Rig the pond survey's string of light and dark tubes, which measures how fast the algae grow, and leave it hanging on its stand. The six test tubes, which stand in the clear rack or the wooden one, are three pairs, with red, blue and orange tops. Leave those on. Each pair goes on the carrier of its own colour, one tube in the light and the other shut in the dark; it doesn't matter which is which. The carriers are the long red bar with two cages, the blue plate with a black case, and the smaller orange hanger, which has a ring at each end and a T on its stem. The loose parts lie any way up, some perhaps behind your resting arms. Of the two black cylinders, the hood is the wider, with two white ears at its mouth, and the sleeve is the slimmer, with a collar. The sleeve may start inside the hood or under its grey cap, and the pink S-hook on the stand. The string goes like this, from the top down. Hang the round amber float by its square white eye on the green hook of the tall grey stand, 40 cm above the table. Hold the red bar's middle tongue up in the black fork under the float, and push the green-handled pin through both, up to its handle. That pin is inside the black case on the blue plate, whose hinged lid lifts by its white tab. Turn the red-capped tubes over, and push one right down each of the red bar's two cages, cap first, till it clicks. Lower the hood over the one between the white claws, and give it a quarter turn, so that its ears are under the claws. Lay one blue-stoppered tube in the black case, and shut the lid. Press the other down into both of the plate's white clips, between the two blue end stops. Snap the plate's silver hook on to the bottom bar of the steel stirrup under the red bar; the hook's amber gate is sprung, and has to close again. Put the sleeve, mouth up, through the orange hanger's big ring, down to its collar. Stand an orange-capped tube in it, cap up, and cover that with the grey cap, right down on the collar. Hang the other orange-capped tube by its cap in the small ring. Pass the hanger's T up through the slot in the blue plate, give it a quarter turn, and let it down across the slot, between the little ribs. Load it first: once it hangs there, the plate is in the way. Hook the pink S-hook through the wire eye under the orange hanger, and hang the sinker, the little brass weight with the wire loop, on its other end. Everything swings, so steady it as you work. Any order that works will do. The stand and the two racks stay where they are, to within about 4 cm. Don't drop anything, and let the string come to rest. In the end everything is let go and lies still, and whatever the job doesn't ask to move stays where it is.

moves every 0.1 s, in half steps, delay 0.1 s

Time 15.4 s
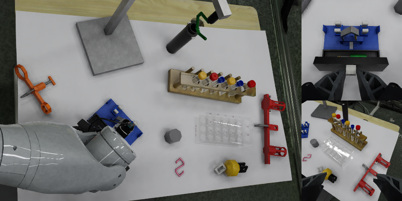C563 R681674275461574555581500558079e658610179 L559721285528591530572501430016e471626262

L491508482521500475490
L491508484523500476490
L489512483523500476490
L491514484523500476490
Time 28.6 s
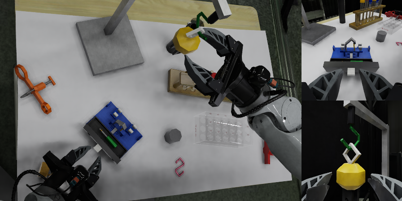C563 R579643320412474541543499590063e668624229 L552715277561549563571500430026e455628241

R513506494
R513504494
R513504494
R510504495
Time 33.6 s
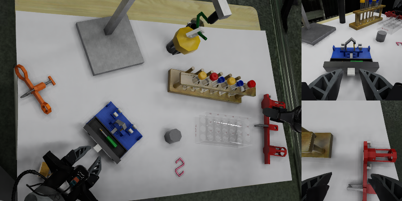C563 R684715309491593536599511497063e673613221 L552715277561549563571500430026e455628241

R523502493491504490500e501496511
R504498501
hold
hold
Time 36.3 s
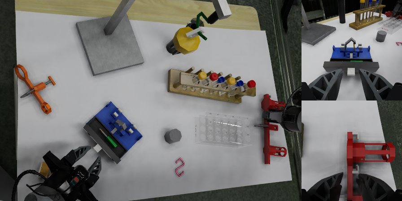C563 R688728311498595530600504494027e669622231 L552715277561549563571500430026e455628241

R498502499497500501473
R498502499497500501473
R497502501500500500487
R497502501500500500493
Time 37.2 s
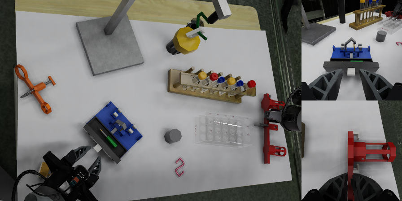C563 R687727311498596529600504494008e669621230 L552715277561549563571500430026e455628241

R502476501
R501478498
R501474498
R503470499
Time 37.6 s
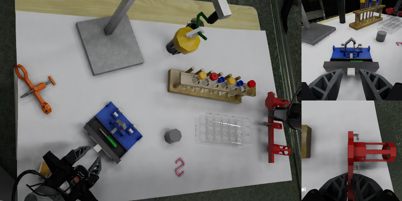C563 R687723311498596529600504494008e671618229 L552715277561549563571500430026e455628241

R503470499e515464499
R503470499e516462501
R503472497
R501486496
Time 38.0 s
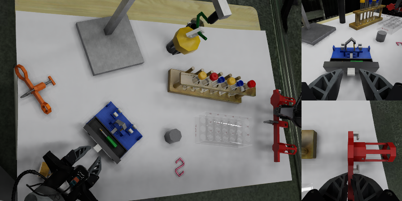C563 R687717311498596529600504493008e674612228 L552715277561549563571500430026e455628241

R503496499
hold
hold
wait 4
R493494508501500503493e501494503
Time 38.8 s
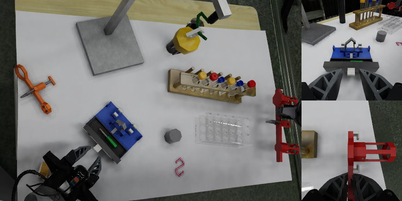C563 R688715311498596529600503494008e675610228 L552715277561549563571500430026e455628241

R481474531508496503493e505482510
R465446560514492503493e509464518
R450420578520490505493e513448524
R440402583521488505493e512432525
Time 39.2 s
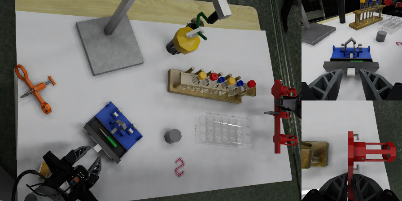C563 R682708318494594535600507497008e676605231 L552715277561549563571500430026e455628241

R439394572520490505493e511420523
R443390556519496506493e509410516
R454390537516502508493e505402504
R470398513513508506493e501402492
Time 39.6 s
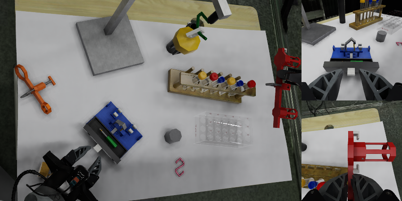C563 R669688331487587547599514502008e678590234 L552715277561549563571500430026e455628241

R487408495511514506493e496406482
R500420481507520504493e493414472
R508432475504522506493e490426467
R512448472504522506493e488440466
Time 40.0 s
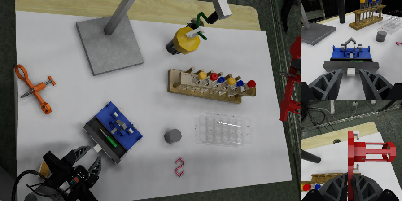C563 R666672331488583554598519493008e677573231 L552715277561549563571500430026e455628241

R515462475503518503493e491456471
R510478482502510501493e494474481
R506490494e497488490
hold
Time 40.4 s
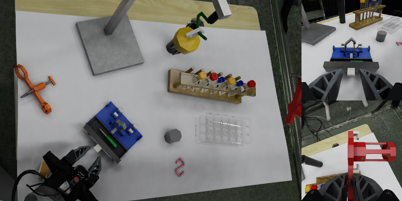C563 R669664326492582557596522481008e675564226 L552715277561549563571500430026e455628241

hold
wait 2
R494502504501502503493e501504503
R475510517502506505493e505516510
R447522531505512510493e507534522
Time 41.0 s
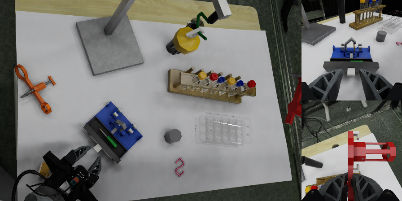C563 R668664327493581558595523480008e675565227 L552715277561549563571500430026e455628241

R420534536505516516493e511550529
R405544531501522522493e512566534
R395552521497530527493e511580531
R393556504492536531493e506588525
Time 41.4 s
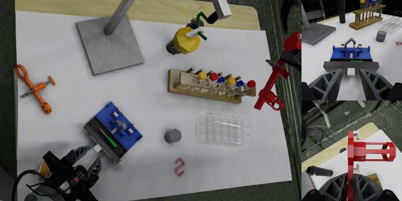C563 R654670334493579561588534466008e677575232 L552715277561549563571500430026e455628241

R395562481481542536493e501594515
R400560459474544538493e497596508
R402552446471544536493e492594497
R414554424463544534493e488592485
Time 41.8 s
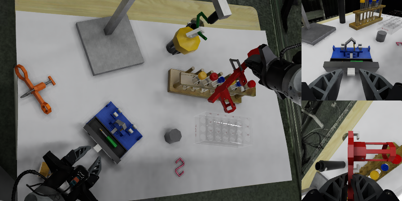C563 R635682330492585552562545436008e677593234 L552715277561549563571500430026e455628241

R418550411459536533493e486582480
R432528426467530529493e486562478
R448516442475522523493e488546479
R469510462485512514493e492528487
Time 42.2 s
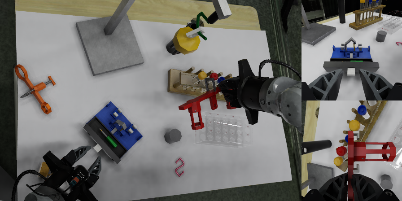C563 R620690314484594532534535413008e675607231 L552715277561549563571500430026e455628241

R488504485494504504493e496512494
R497502497
hold
hold
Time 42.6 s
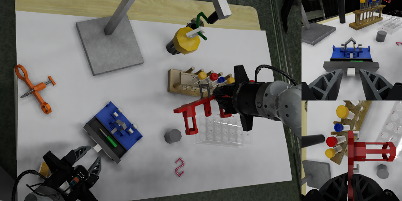C563 R618691310481594528530532410008e674610230 L552715277561549563571500430026e455628241

hold
L506496502502504501500e501498503
L523488501508512503500e504498512
L546476501516526508500e509496522
L566464497524540510500e514492534
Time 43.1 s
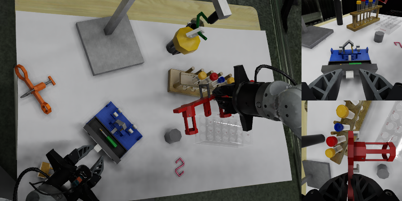C563 R618691310481594528530532410008e674610230 L555713277564547561567505426026e456628243

L575456498533548514500e517488542
L575454496542554519500e521484549
L573456495549558525500e525478557
L565458501557558530500e528470560
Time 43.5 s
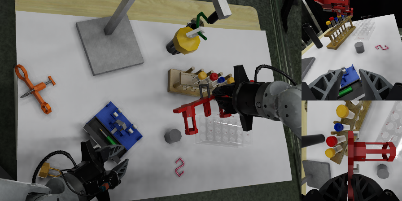C563 R618691310481594528530532410008e674610230 L570705276578542546534533412026e459625251

L554458508564556530500e532466562
L544462515569552534500e532458562
L535462527573546533500e534454560
L530456536572542531500e534450556
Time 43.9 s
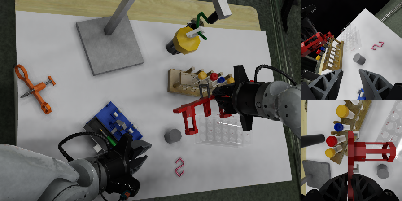C563 R618691310481594528530532410008e674610230 L581697278583543534489574434026e466618263

L524452542573534529500e532446549
L521446545570528524500e532448543
L518446540564524518500e529450538
L514446539555520512500e526454530
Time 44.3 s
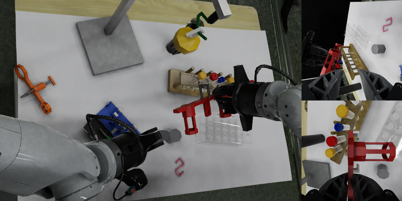C563 R618691310481594528530532410008e674610230 L585689285583542536464591479026e471610272

L513454530545514511500e522460522
L509462522533510507500e518470517
L508476509520506503500e511482510
L501492504508502501500e505494504
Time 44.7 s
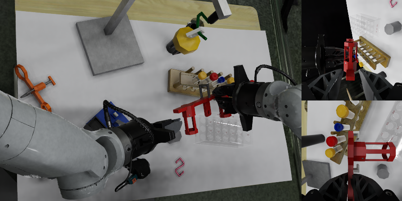C563 R618691310481594528530532410008e674610230 L588679291585535540457589514026e476602277

hold
hold
hold
hold
L508504503500500500512
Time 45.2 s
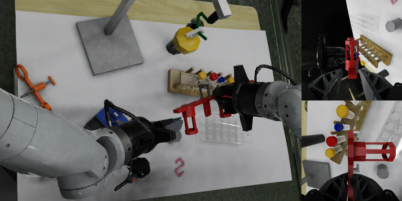C563 R618691310481594528530532410008e674610230 L588678292585534541457588517026e477601277

L514506507500500500512
L524510510501500498515
L529514514501500498509
L532514513499502497505
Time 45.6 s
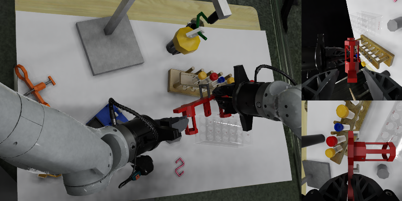C563 R618691310481594528530532410008e674610230 L591679294585533541457588518042e479603278

L527512513
L521510512
L518508508
L513504505501500498500
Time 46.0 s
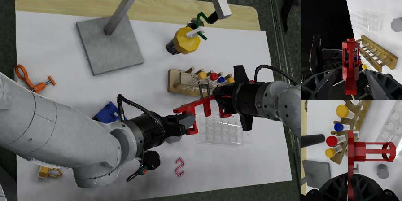C563 R618691310481594528530532410008e674610230 L596682296586533540458589518045e483606279

L511504504
L513504505
L515504505
L513506506
